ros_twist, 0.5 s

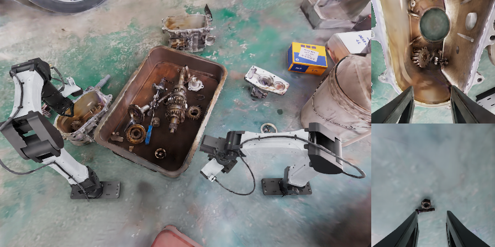R 89 -116 57, 2 8 -100, 69 72 7, 34. L 291 511 178, -1 0 -100, -58 -81 1, 44. Camera -170 23 928, 47 0 -88, -2 -100 0

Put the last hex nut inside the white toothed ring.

right_twist: {linear: {x: 0.000, y: -0.002, z: -0.001}, angular: {x: 0.00, y: 0.00, z: 0.00}}
right_gripper: {position: 0.034}
left_twist: {linear: {x: 0.000, y: 0.000, z: 0.000}, angular: {x: 0.00, y: 0.00, z: 0.00}}
left_gripper: {position: 0.043}
